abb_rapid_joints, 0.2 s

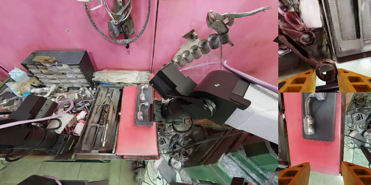R joints 47 86 76 -59 2 47, 235 -67 179, 26 24 -93, 2 -97 -24, 39. L joints -9 56 43 -69 -2 4, 156 290 110, 15 1 -99, -23 -97 -4, 26. Camera 57 1 557, 61 1 -79, 1 -100 -1
T_ROB_R: MoveAbsJ [46.6,86.0,75.9,-59.1,1.7,46.9], vmax, fine, tool0;
T_ROB_R: g_MoveTo 38.9;
T_ROB_L: MoveAbsJ [-9.4,55.8,43.2,-69.2,-1.7,4.1], vmax, fine, tool0;
T_ROB_L: g_MoveTo 25.7;

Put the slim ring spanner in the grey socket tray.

T_ROB_R: g_MoveTo 39.6;
T_ROB_L: MoveAbsJ [-17.6,58.6,45.4,-64.1,0.5,17.2], vmax, fine, tool0;
T_ROB_L: g_MoveTo 0.0;
